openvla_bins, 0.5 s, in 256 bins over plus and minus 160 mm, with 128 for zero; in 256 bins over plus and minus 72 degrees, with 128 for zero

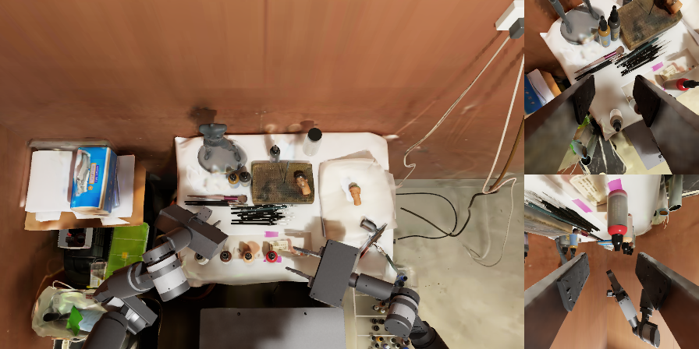R 88 230 1192, -87 -23 43, -36 89 -26, 50. L -140 121 1157, 22 -11 97, 86 49 -14, 43. Camera 1322, 0 -28 -96

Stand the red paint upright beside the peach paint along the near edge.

done
